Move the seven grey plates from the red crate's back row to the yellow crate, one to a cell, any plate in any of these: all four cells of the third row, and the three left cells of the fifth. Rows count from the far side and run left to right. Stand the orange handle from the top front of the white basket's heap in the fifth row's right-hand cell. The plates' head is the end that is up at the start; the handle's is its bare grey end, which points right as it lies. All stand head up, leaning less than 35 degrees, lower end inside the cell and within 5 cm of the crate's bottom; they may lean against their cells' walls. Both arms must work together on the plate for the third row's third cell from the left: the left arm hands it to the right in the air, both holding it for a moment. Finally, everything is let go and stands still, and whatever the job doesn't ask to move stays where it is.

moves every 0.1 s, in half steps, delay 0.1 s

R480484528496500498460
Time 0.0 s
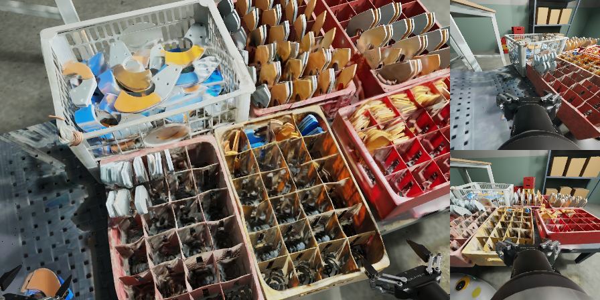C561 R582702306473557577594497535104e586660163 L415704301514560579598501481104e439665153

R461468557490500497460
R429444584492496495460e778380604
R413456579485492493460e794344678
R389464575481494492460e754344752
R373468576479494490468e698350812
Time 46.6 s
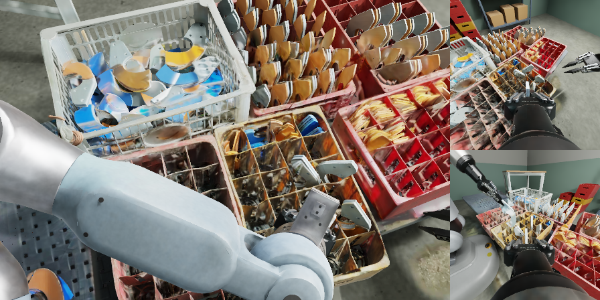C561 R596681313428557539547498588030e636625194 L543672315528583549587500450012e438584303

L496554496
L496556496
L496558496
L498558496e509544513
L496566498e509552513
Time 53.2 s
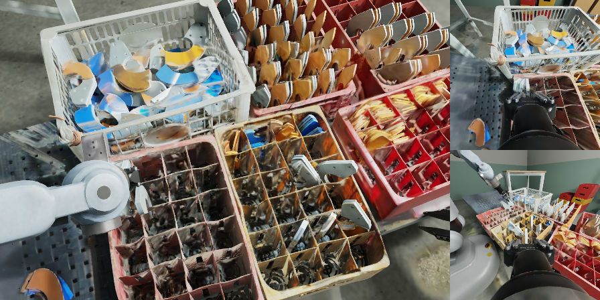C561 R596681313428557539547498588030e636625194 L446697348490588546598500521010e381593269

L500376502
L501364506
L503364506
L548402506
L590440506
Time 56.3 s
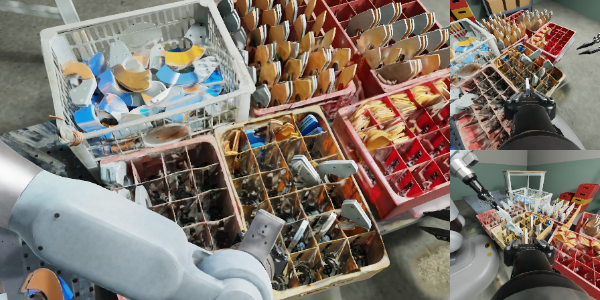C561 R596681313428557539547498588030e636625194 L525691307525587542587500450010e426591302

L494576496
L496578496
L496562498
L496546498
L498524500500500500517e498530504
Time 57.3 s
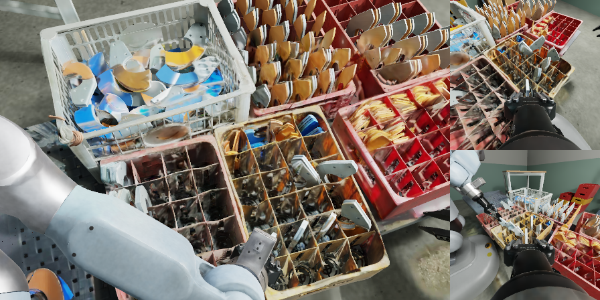C561 R596681313428557539547498588030e636625194 L525706307524587542587500450026e427600304

L498464500
L500428500
L480408520504494498491
L451412536504488498491
L419446551504480498494
L402476562506476499500
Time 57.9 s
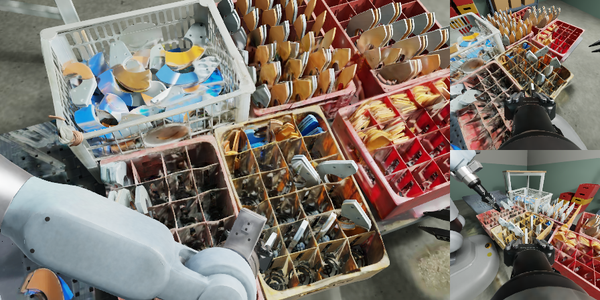C561 R596681313428557539547498588030e636625194 L512688315520586546592500460018e413592296

L390494563504474500500
L390496563502474500500e413484436
L390494563502474500500e421486433
L390492567504474500500
L390494567504472498500
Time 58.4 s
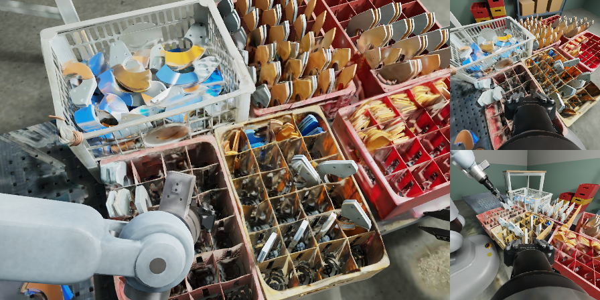C561 R596681313428557539547498588030e636625194 L483687332509585552598501483018e391591280

L390494565504472498500
L387502559504474500500
L383508550504474500500
L383524532502476500500
L386534520502480500500
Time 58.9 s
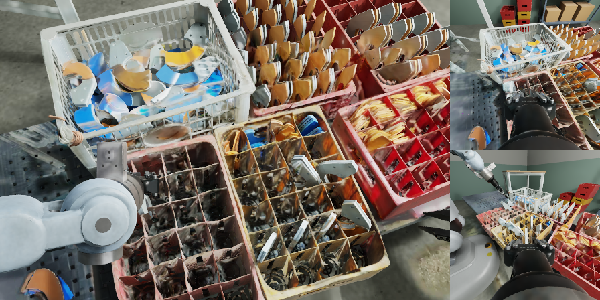C561 R596681313428557539547498588030e636625194 L453689345497583556600500505018e378595265

L411534504500486500500
L438528499498490500500
L472516500
L490506499
hold
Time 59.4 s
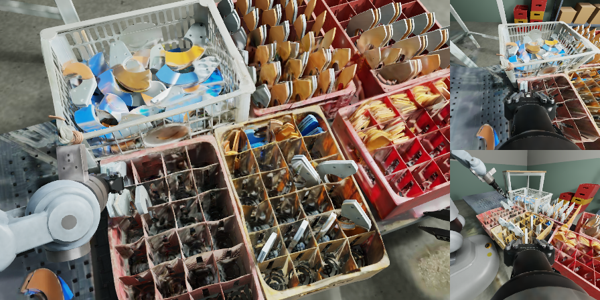C561 R596681313428557539547498588030e636625194 L442693345494583555599500511018e373598256

hold
L497512508500504498500
L495524514500506498500
L487532515500506498500
L489532515500508496500
L489530515
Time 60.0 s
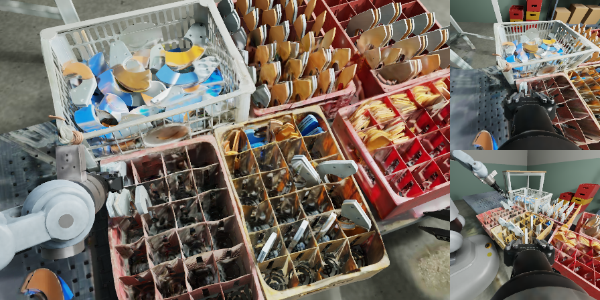C561 R596681313428557539547498588030e636625194 L442698348500583556600498504018e372600256

L493528515
L501524516
L503524516
L501522516
L499520514
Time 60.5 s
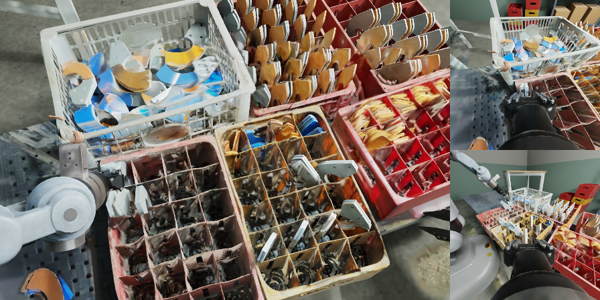C561 R596681313428557539547498588030e636625194 L441704353500583556600497504018e373601258

L495514508
L494508503
L494504501500498502482
L496502502500498502482
L498502500500500500490
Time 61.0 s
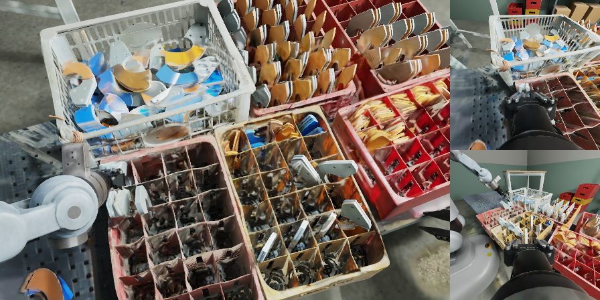C561 R596681313428557539547498588030e636625194 L441706353499583556600498505011e374602260

L496502500500500500490
L496502500500500500490
hold
hold
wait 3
L498466500
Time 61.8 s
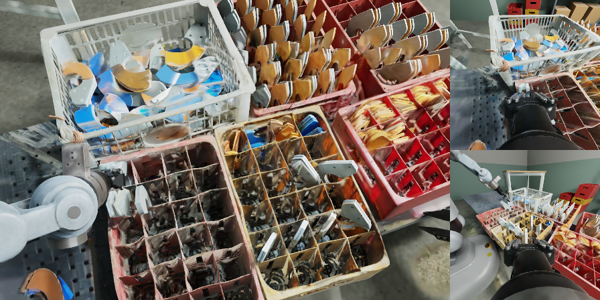C561 R596681313428557539547498588030e636625194 L441706353500583556600498504011e373601258

L496430500
L499386506
L503364508
L505352510
L507352509
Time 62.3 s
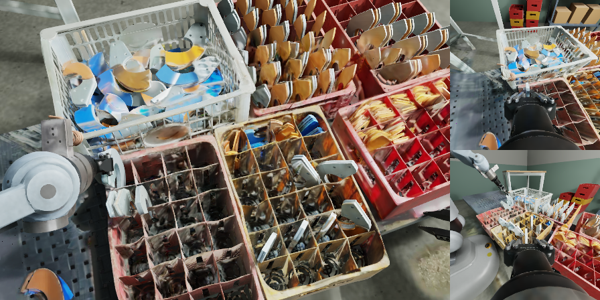C561 R596681313428557539547498588030e636625194 L439681352499584554600498505011e373594255

L555392513
L601432519
L630472509502510500490
L634488505502514500490
L635504493502522500490
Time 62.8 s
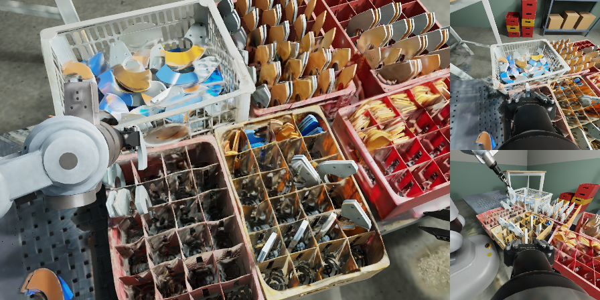C561 R596681313428557539547498588030e636625194 L466667354502583556600498499011e385584268

L637506490502528500490
L638508488500528502490
L638506488500530500490
L638506488500530500490e568516568
L636506487500530500490e573524566
